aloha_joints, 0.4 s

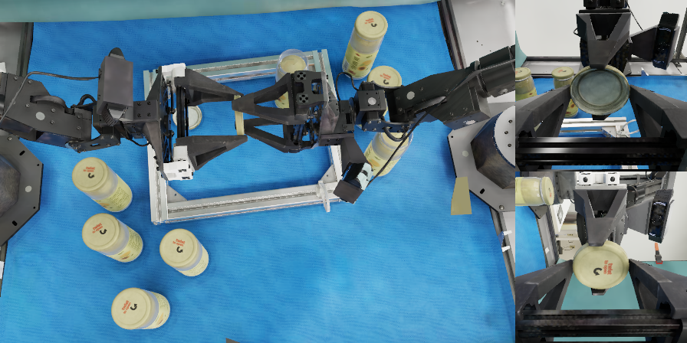R joints -1 -3 49 0 -47 -89, 4 -6 247, 0 100 1, 0 -1 100, 55. L joints 1 -5 49 1 -44 -1, 6 9 245, 2 -100 -1, -100 -2 1, 55. Camera -255 -12 784, 32 -1 -95, -6 -100 -1
[0.022, -0.091, 0.855, 0.015, -0.765, -0.016, 0.87, -0.009, -0.058, 0.861, -0.005, -0.813, -1.557, 0.87]

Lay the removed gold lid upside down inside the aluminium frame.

[0.024, -0.128, 0.895, 0.017, -0.771, -0.018, 0.65, -0.014, -0.074, 0.877, -0.011, -0.813, -1.552, 1.00]
